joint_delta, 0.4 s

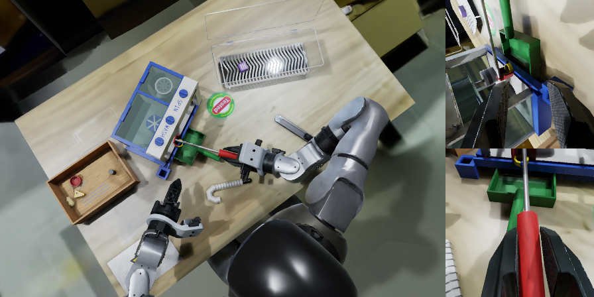R joints -27 -76 87 -38 45 -22 -47, 215 -104 44, 83 38 -41, 42 -91 1, 17. L joints -40 71 -51 -22 40 -20 -16, 251 35 65, 36 -76 -54, -4 57 -82, 31. Camera 149 -13 835, 10 -12 -99, -76 -65 0

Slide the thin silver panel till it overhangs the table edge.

R545425521451456455489483 L500500500500500500500502
